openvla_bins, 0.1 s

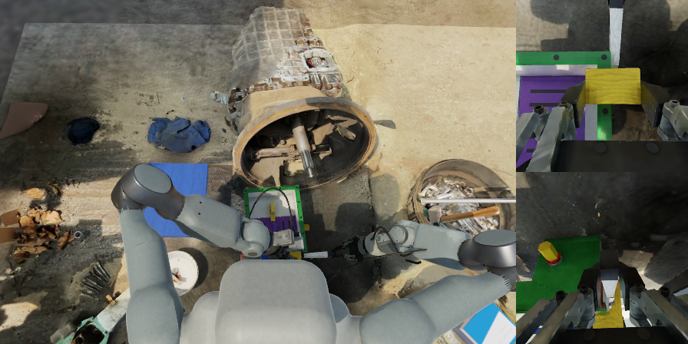R 266 289 1436, -63 32 71, 4 92 -38, 19. L 129 272 1395, 49 29 82, 9 92 -38, 52. Camera 1583, -1 -38 -93

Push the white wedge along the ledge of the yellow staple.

126 128 128 128 127 128 0 128 128 128 128 128 128 28
